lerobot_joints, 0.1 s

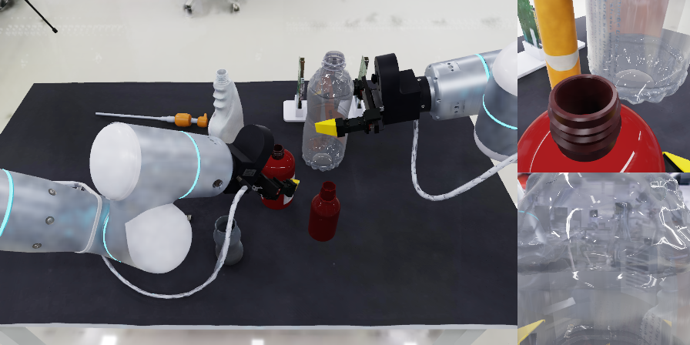R joints -21 -52 42 90 -1 50 -82, 677 -111 213, 6 97 -22, 100 -6 0, 73. L joints 1 -59 6 101 34 102 30, 651 -32 87, 47 -63 -62, -80 -60 0, 84. Camera 116 19 689, 67 -2 -75, -5 -100 -2
{"right_j1.pos": -20.7, "right_j2.pos": -52.0, "right_j3.pos": 41.6, "right_j4.pos": 90.2, "right_j5.pos": -0.5, "right_j6.pos": 49.8, "right_j7.pos": -81.9, "right_grip.pos": 86, "left_j1.pos": 1.4, "left_j2.pos": -59.2, "left_j3.pos": 6.4, "left_j4.pos": 101.1, "left_j5.pos": 33.7, "left_j6.pos": 101.9, "left_j7.pos": 30.1, "left_grip.pos": 99}

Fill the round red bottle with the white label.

{"right_j1.pos": -13.6, "right_j2.pos": -48.5, "right_j3.pos": 34.9, "right_j4.pos": 93.9, "right_j5.pos": -7.5, "right_j6.pos": 52.4, "right_j7.pos": -75.8, "right_grip.pos": 37, "left_j1.pos": 1.7, "left_j2.pos": -59.2, "left_j3.pos": 6.0, "left_j4.pos": 100.8, "left_j5.pos": 33.6, "left_j6.pos": 101.5, "left_j7.pos": 30.5, "left_grip.pos": 50}
